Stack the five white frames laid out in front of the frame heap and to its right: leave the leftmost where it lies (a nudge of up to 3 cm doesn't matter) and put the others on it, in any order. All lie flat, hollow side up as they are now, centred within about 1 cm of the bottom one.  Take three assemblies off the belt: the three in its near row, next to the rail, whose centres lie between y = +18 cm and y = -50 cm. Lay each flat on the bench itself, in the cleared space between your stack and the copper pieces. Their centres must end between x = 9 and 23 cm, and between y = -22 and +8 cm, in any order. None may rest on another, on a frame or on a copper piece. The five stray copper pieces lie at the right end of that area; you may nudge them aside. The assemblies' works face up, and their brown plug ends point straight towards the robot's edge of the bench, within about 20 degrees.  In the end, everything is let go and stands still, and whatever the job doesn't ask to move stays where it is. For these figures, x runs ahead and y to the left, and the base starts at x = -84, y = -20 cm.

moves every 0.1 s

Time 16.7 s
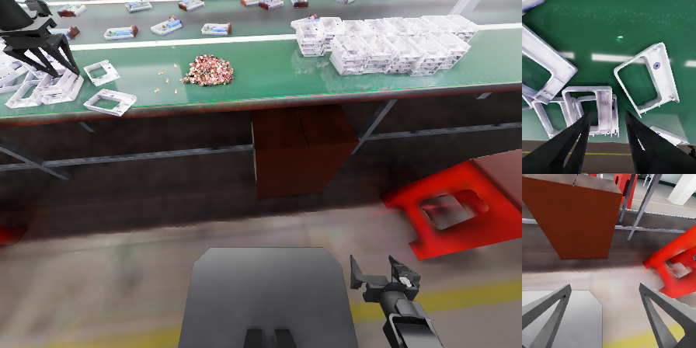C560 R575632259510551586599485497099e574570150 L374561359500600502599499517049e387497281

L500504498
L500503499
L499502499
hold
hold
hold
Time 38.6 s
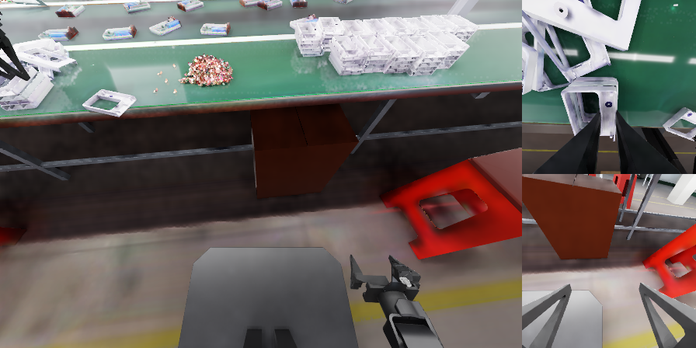C560 R575632259510551586599485497099e574570150 L358557347501600501598499518020e379496271

L500500500499501500531
L500500500499501500531
L500500501500500501524
L502500501500500501505
L503500501
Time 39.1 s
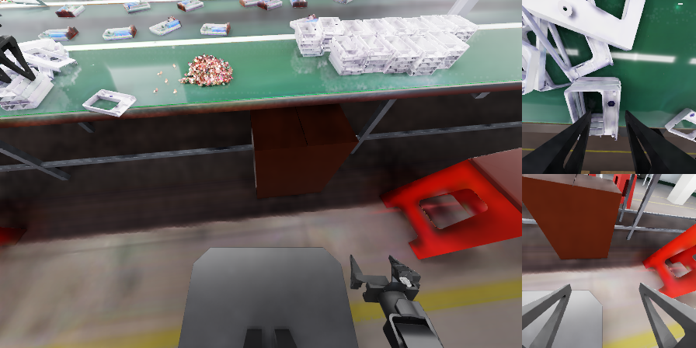C560 R575632259510551586599485497099e574570150 L358557347500600501598499518049e379496271

L503499501
L502499501
L502491501
L503483501
L507481502505508501500
L511479503510516503500
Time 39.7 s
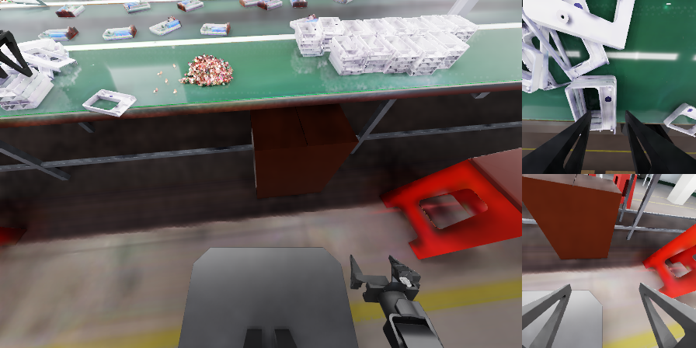C560 R575632259510551586599485497099e574570150 L359555347499600501599501514049e379495270

L514484500510518503500
L513488497509517503500
L515489499509518505500
L517489501509519505500
L517490500508519505500
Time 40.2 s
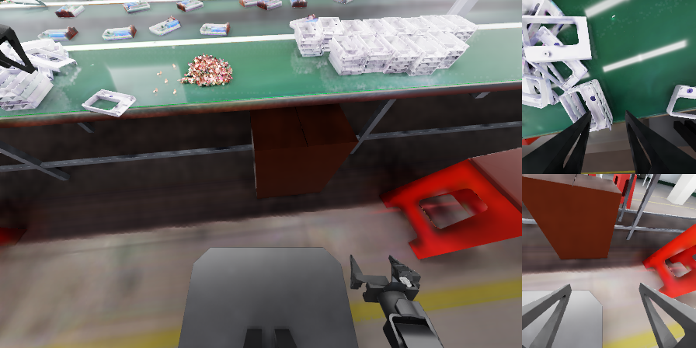C560 R575632259510551586599485497099e574570150 L366551347491598518597513478049e374494261

L515491499508518506500
L516491499507518505500
L517492499506518506500
L516492500505518507500e495505491
L517492499504518506500e495505492
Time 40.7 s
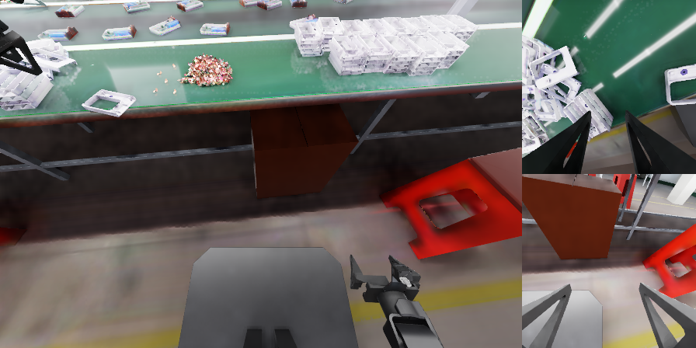C560 R575632259510551586599485497099e574570150 L373549346486594530582528450049e372494256

L517494501503518505500
L517502498500518507500
L516501499499518506500
L519501500498519506500
L516500502497518506500
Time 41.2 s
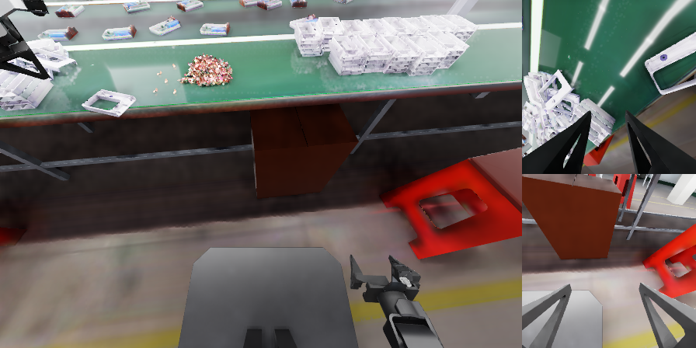C560 R575632259510551586599485497099e574570150 L379550345485593532558535426049e372495256

L520501502495519505500
L520500505495519506500
L518501504494518505500e508499517
L515503503493517503500e508501518
L515504505493517502500
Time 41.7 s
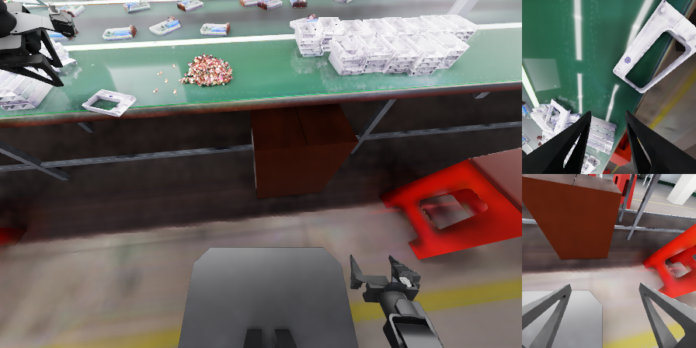C560 R575632259510551586599485497099e574570150 L387553343487596525525527407049e375494262

L515501506493517502500
L516501506492517501500
L516504505492516500500
L515505506492516500500
L516504505491516498500
